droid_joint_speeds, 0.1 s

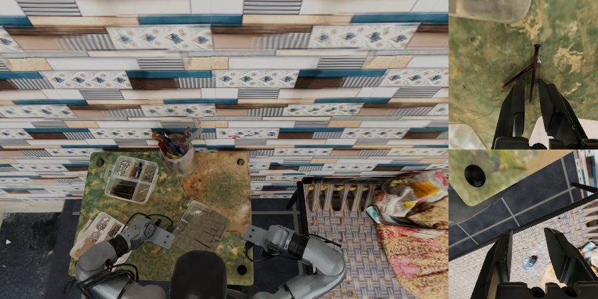R joints -99 -79 84 -35 88 75 9, 182 -177 96, -2 0 -100, 90 -44 -2, 35. L joints -76 83 -94 -16 -5 20 -52, 222 223 13, -1 -1 -100, -94 33 0, 15. Camera 29 -46 1142, 44 3 -90, 4 -100 -1

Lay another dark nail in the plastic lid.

[0.00, 0.00, 0.00, 0.00, 0.00, 0.00, 0.00, 0.57, 0.02, -0.03, -0.01, 0.05, 0.01, -0.02, 0.02, 0.85]
